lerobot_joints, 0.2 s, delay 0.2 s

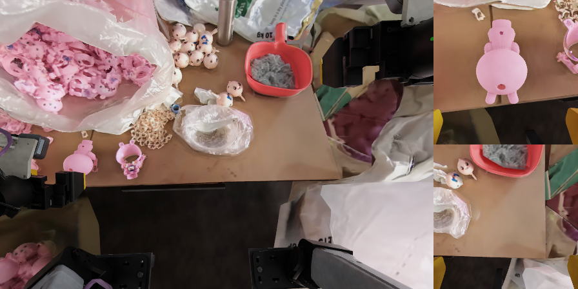R joints -12 76 98 -82 -7 -12, 279 -252 322, 50 1 -87, 4 -100 1, 93. L joints 45 56 33 -44 27 45, 198 310 103, 56 -7 -82, -11 -99 1, 93. Camera 56 -17 547, 43 -5 -90, -4 -100 4
{"right_j1.pos": -11.6, "right_j2.pos": 76.3, "right_j3.pos": 97.9, "right_j4.pos": -82.1, "right_j5.pos": -6.7, "right_j6.pos": -12.2, "right_grip.pos": 100, "left_j1.pos": 44.7, "left_j2.pos": 55.5, "left_j3.pos": 32.8, "left_j4.pos": -44.1, "left_j5.pos": 26.6, "left_j6.pos": 45.4, "left_grip.pos": 100}

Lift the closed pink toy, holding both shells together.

{"right_j1.pos": -11.6, "right_j2.pos": 76.3, "right_j3.pos": 97.9, "right_j4.pos": -82.1, "right_j5.pos": -6.7, "right_j6.pos": -12.2, "right_grip.pos": 100, "left_j1.pos": 38.8, "left_j2.pos": 64.7, "left_j3.pos": 27.4, "left_j4.pos": -24.8, "left_j5.pos": 23.0, "left_j6.pos": 38.4, "left_grip.pos": 100}
